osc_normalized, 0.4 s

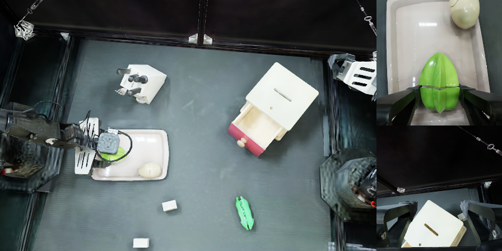R 226 -329 297, 74 22 -63, 3 -95 -30, 63. L 30 236 22, 0 -42 -91, -100 0 0, 49. Camera -151 -3 911, 31 2 -95, 9 -100 1

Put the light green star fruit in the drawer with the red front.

[0.000, 0.000, 0.000, 0.000, 0.000, 0.000, -1.00, 0.006, -0.016, 0.118, -0.002, -0.015, -0.014, -0.42]
